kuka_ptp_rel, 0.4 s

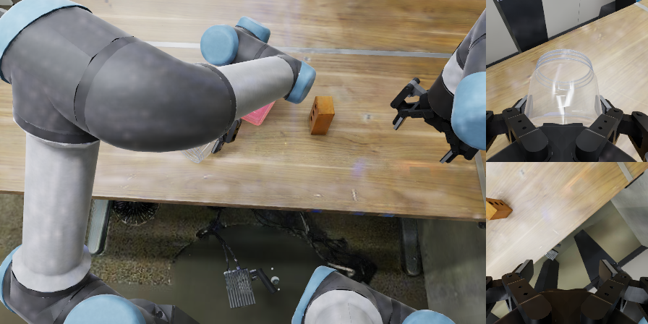R joints -204 -115 117 -89 -91 18, 323 -249 302, -5 1 -100, -66 -75 3, 85. L joints -210 -56 96 -86 -87 -177, 448 157 33, -58 40 -71, 58 82 0, 82. Camera -11 48 896, 42 0 -91, 4 -100 2

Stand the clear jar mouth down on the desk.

L: PTP_REL {A1 0.07, A2 -6.60, A3 5.13, A4 -6.93, A5 -0.34, A6 0.39}
L: GRIP(41.6)
